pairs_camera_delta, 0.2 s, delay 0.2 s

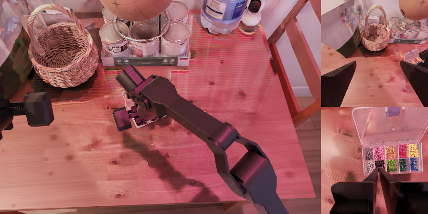R -49 30 832, -15 23 96, 93 -30 22, 3. L -303 -16 572, -5 -37 93, 100 -5 4, 86. Camera 788, 0 -47 -88

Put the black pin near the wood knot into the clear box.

R: position x=-1 y=+1 z=+0 rotation rx=+0.0 ry=+0.0 rz=-0.2 grip=+13 | L: position x=+0 y=+0 z=+0 rotation rx=+0.1 ry=+0.0 rz=+0.0
